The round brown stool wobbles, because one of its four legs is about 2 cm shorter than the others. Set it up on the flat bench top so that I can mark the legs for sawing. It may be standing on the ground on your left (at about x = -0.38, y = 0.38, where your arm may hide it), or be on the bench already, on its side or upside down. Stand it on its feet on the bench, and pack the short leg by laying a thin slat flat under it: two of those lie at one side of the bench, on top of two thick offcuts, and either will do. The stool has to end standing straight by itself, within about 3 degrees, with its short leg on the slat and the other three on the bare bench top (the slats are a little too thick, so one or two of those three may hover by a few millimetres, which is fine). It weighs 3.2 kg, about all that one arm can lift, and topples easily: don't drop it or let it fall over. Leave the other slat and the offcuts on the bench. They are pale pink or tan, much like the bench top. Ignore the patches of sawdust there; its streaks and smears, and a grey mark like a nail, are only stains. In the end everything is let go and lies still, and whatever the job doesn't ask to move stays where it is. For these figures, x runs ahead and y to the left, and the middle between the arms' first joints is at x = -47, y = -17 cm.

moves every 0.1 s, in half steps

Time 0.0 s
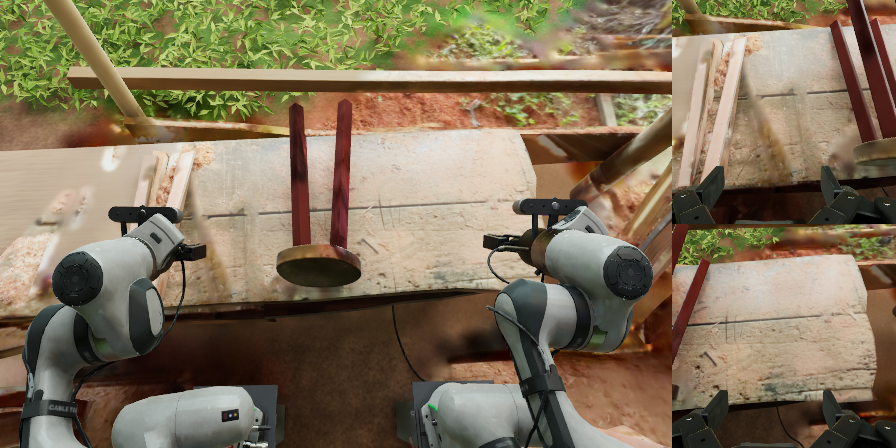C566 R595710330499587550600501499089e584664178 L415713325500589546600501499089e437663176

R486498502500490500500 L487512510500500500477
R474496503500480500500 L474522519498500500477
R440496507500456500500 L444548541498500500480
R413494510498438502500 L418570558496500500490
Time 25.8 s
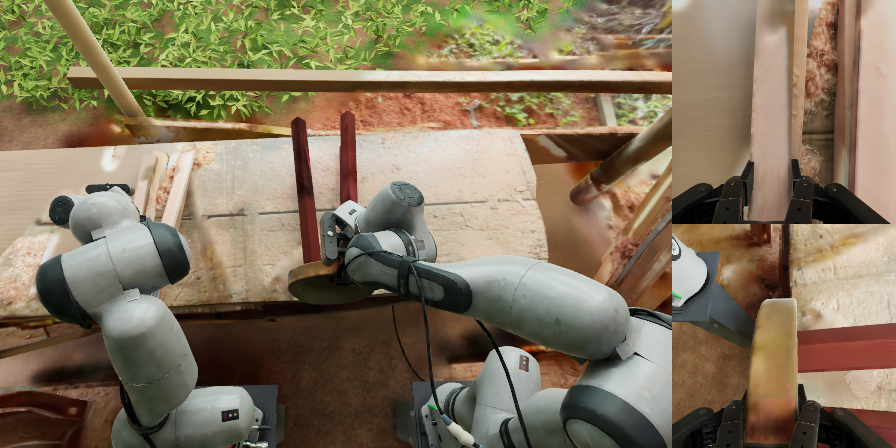C566 R498751321461591485493514599042e592636250 L345795376500594534600500502037e413660295

R496392466490506515490
R496392466490506515490
R496390468490506515490
R496390468490506515490
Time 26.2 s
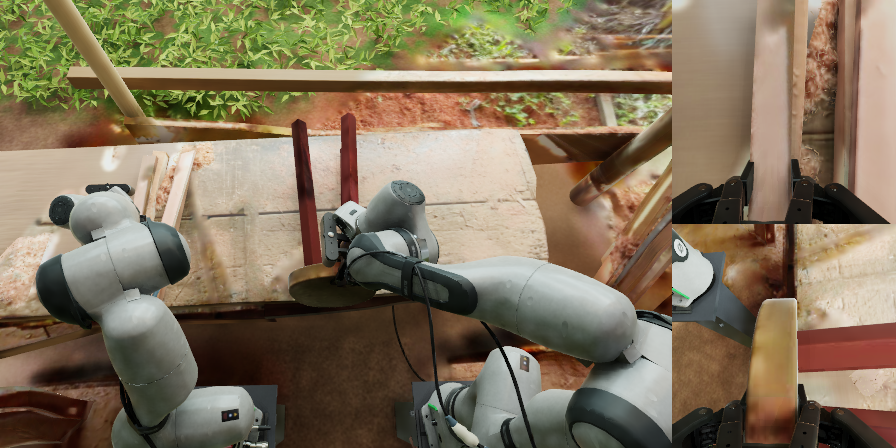C566 R499750319462591482493516598043e593636249 L345795376500594534600500502037e413660295

R496390470492506515490
R496388470492506515490
R497388472492506515490
R497388472492506515490
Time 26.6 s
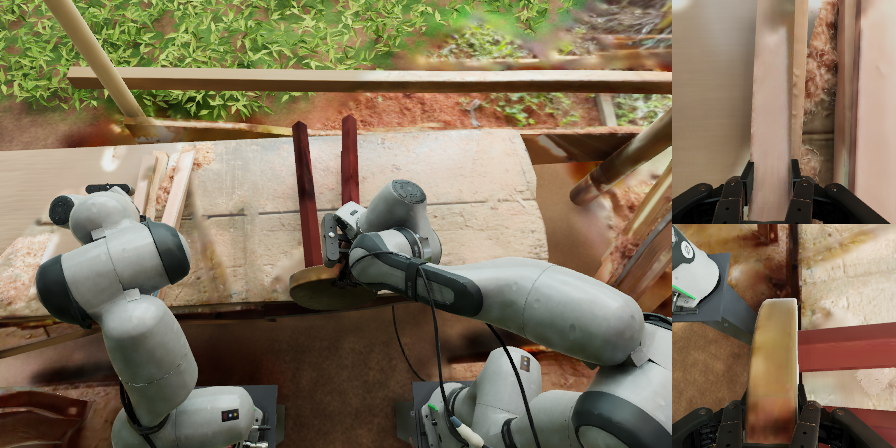C566 R500748317462591481493518598043e595636248 L345795376500594534600500502037e413660295

R497388474492506515490
R497388474492506515490
R497386476490506515490
R495386476490506515490
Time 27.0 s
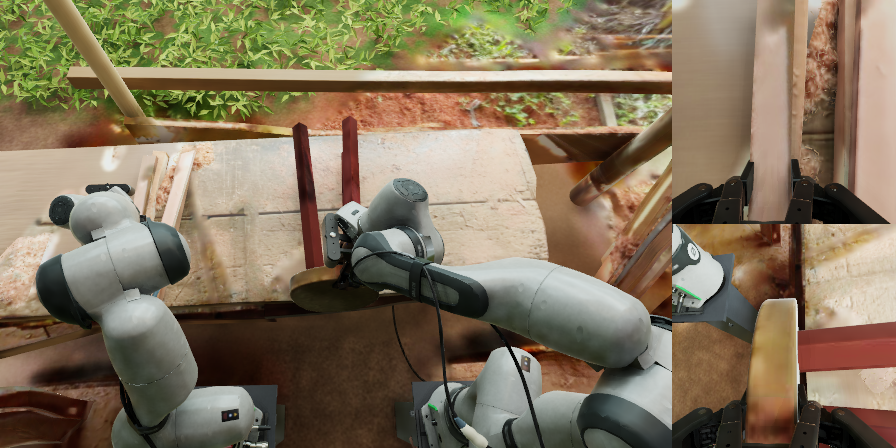C566 R500747316462590479493520598043e596636247 L345795376500594534600500502037e413660295

R494392483492506515490
R493398489494506515490
R493402489494506515490
R493402489494506515490
R493402489494506515490
R493402489494506515490
R493402489494506515490
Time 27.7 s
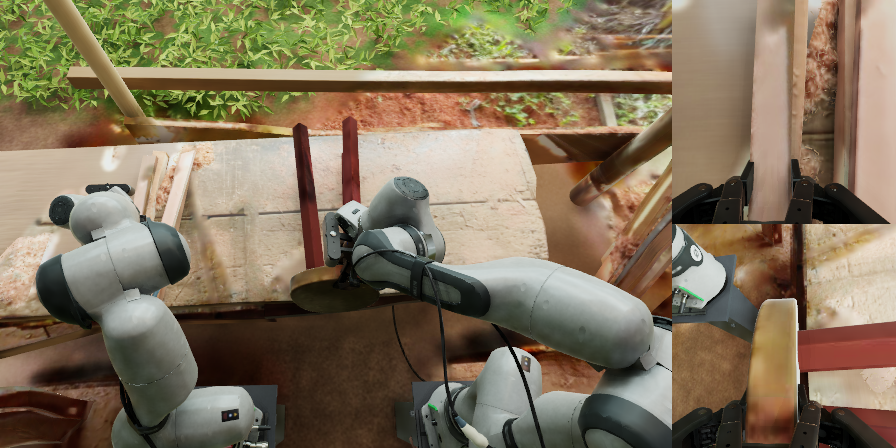C566 R501746316462590478494521598043e597636247 L345795376500594534600500502037e413660295

R493402489494506515490
R493406489496506515490
R493418489498504514490
R492432487500502514490
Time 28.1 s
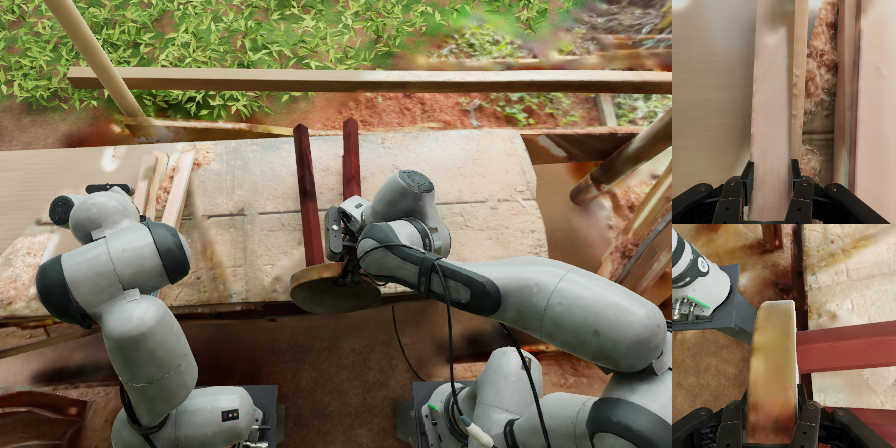C566 R501741316461589477496523597043e599637246 L345795376500594534600500502037e413660295

R491442489501500512490
R491450491501498512490
R491458493503498510490
R500500500500500500490
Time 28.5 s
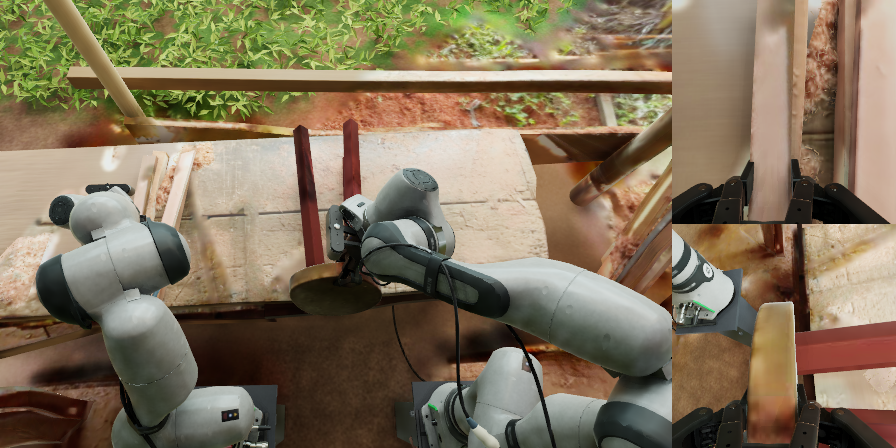C566 R501738315459588477497524597043e601637245 L345795376500594534600500502037e413660295

hold
R501498492
R501498492
R500492484
R501486476
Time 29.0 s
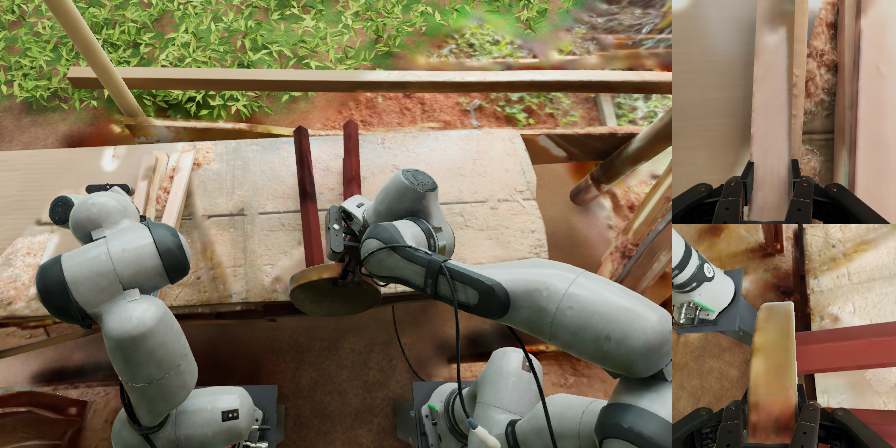C566 R501738314460588476496524597043e601637245 L345795376500594534600500502037e413660295

R502482470
R504478465
R506476463
R506474465
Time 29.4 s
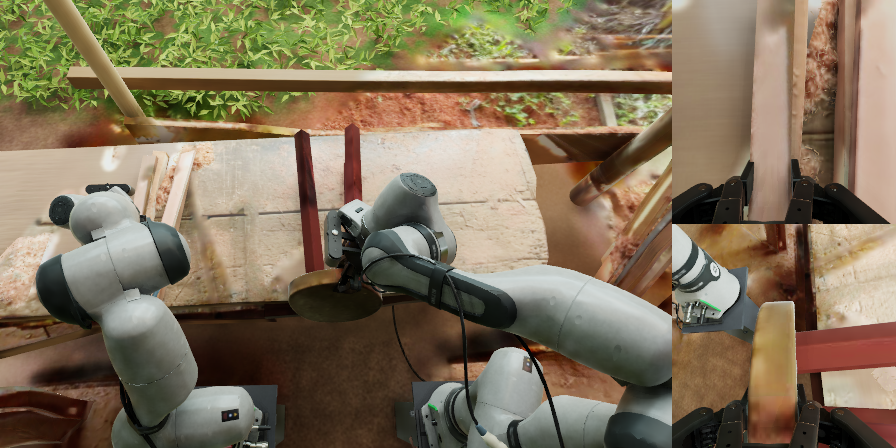C566 R501736310461589476497525597042e604638243 L345795376500594534600500502037e413660295

R504474465
R502472468
R502472468
R500472468
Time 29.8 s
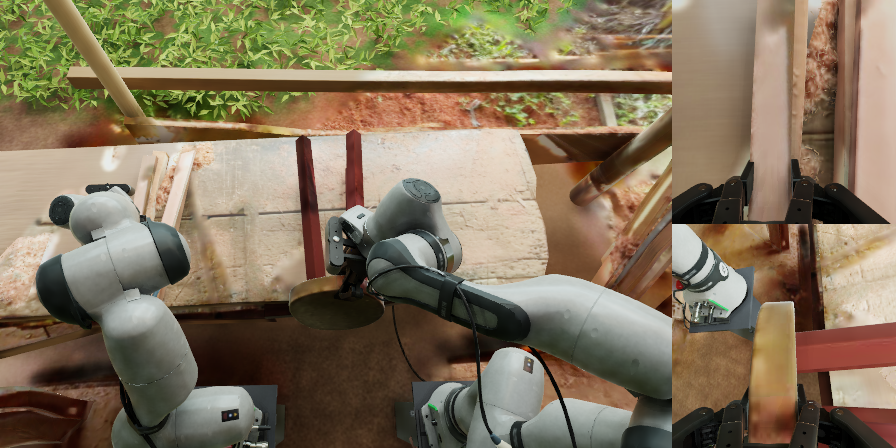C566 R501734306461589476497525597042e607639240 L345795376500594534600500502037e413660295

R499476478e532512480
R498482486
R497482492503500506490e521508487
R495482493503502506490
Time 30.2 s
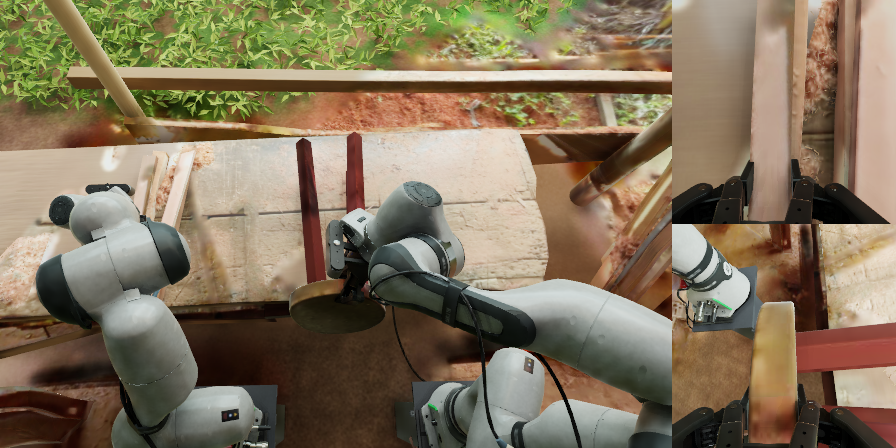C566 R502733304461589475497525597042e609639239 L345795376500594534600500502037e413660295

R495482495503500506490
R494484499503500506490
R494486501503500506490
R494488503503500506490
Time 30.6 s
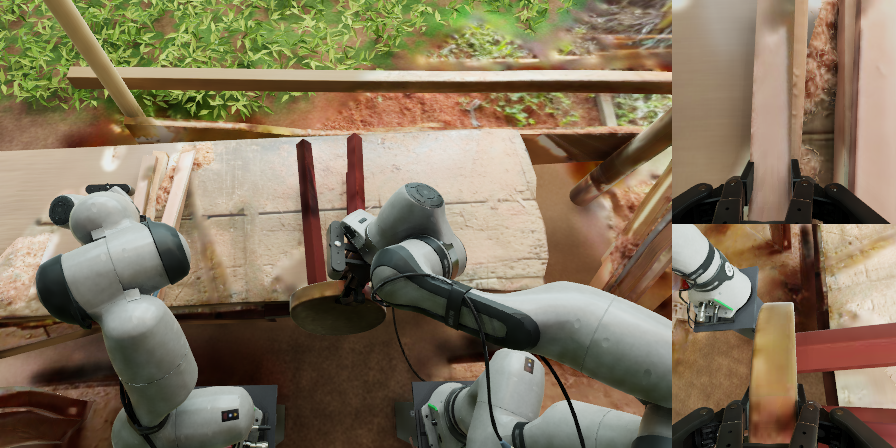C566 R502732303461589475497525597042e610640238 L345795376500594534600500502037e413660295

R494488503
R492490503
R492492503
R493494505
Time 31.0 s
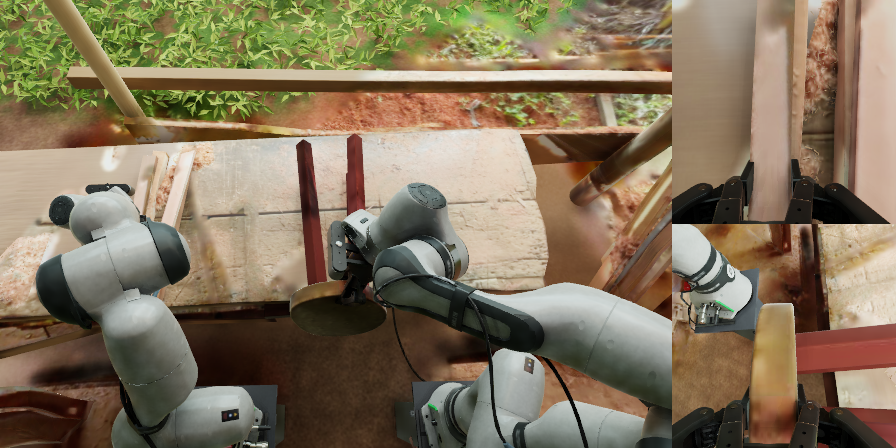C566 R502732303460588476497525597042e611640238 L345795376500594534600500502037e413660295

R493496505
R493496505
R493496505
R493486511500500502490
R492474515496500502490
R492448521490500501490
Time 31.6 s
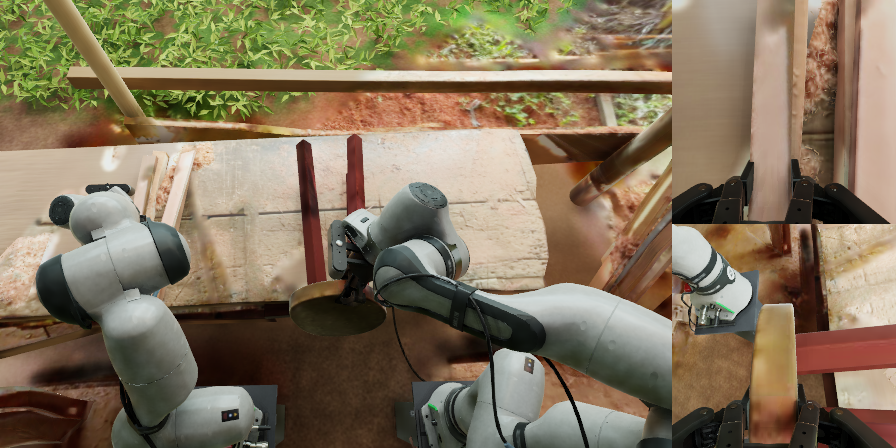C566 R502730303459588476497525597042e611640237 L345795376500594534600500502037e413660295

R493424525486498500490
R495396525478498499490
R500500500500500500490
R500500500500500500490
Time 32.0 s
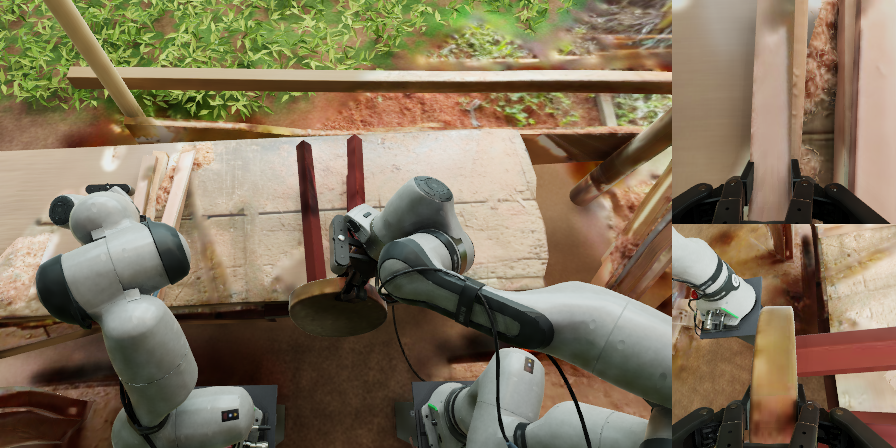C566 R502727303457587475497526596041e612641237 L345795376500594534600500502037e413660295

R500504504
R499512506
R499520506
R499530506
R499540506
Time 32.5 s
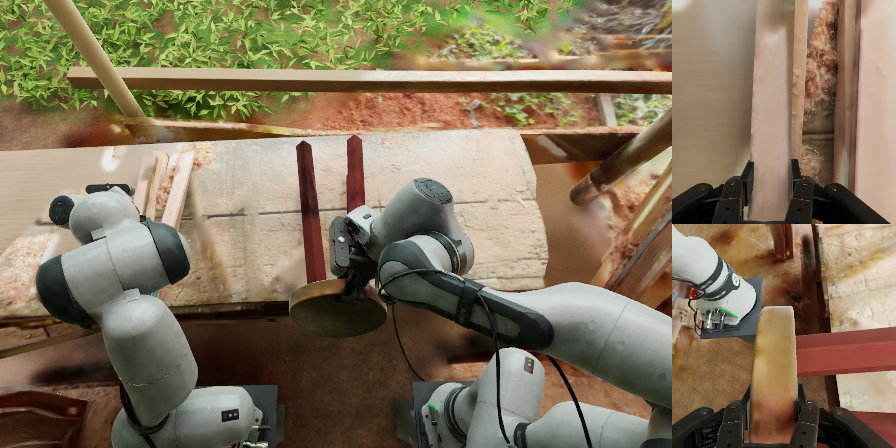C566 R502728302457587474497527596041e613641237 L345795376500594534600500502037e413660295

R499548508
R501552512
R502556516
R504560520
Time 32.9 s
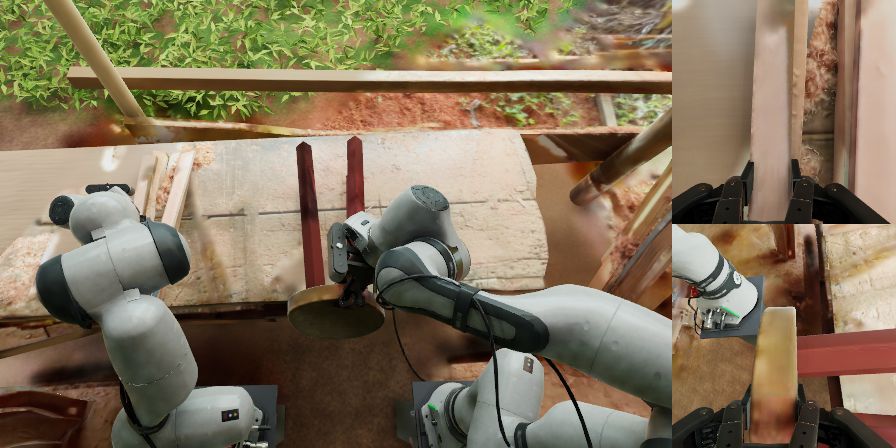C566 R501731300457586474495527596042e613641237 L345795376500594534600500502037e413660295

R507554523
R509548525
R510540529
R510536529
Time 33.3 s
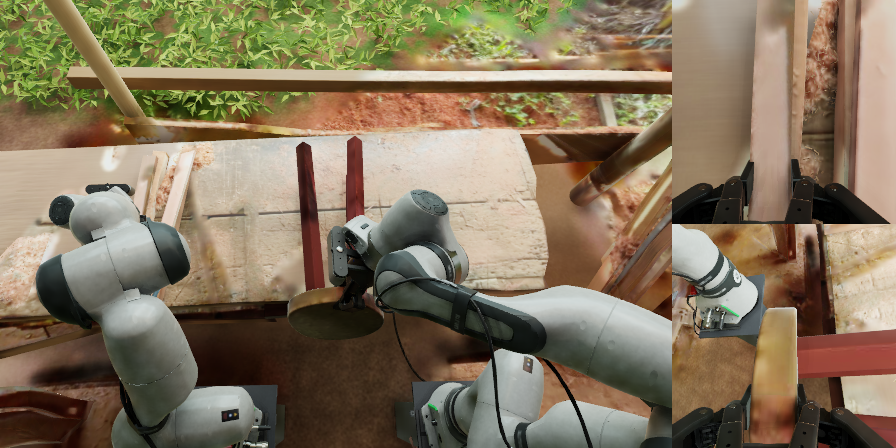C566 R501733300457586474495526596042e613641238 L345795376500594534600500502037e413660295

R510536529
R510536529
R509534527
R507532525499504494490
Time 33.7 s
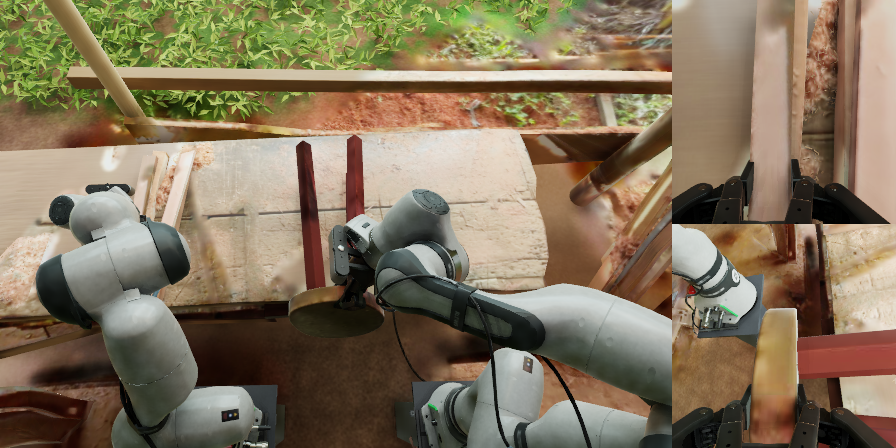C566 R501734301456586474495526596042e612640238 L345795376500594534600500502037e413660295

R507528521499504494490
R504526520499504494490
R504520518499504494490
R504516516
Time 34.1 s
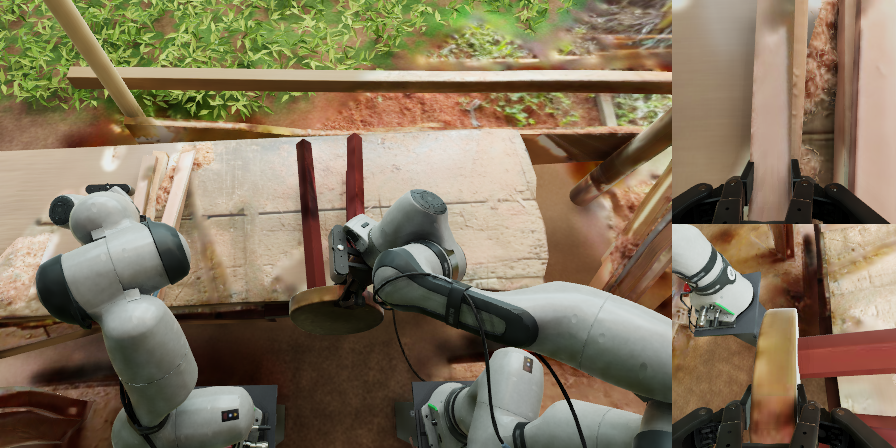C566 R501736302457586474495526596043e611640239 L345795376500594534600500502037e413660295

R505510511
R505508511
R505504509
R505504509
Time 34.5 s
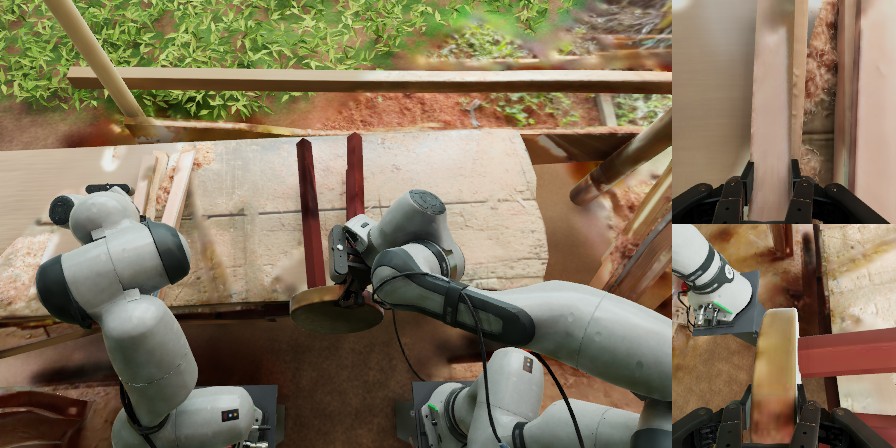C566 R501737302457587475496526596043e610640239 L345795376500594534600500502037e413660295

R503502510
R503502508
R503500508
R503500506
R502498504
